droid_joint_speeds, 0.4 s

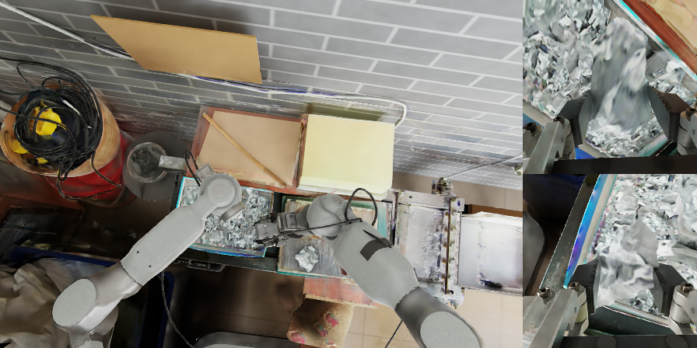R joints 24 71 -89 65 54 -2 -51, 491 71 107, -17 55 -82, 95 30 0, 40. L joints -4 -62 43 -70 -156 7 -86, 565 158 104, 0 0 -100, 69 -72 0, 50. Camera 459 47 1253, 18 3 -98, 14 -99 0

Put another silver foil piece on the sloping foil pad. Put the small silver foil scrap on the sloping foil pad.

[0.00, -0.01, 0.00, 0.01, 0.00, -0.01, 0.00, 0.84, 0.00, 0.00, 0.00, -0.01, 0.00, 0.00, 0.00, 0.72]
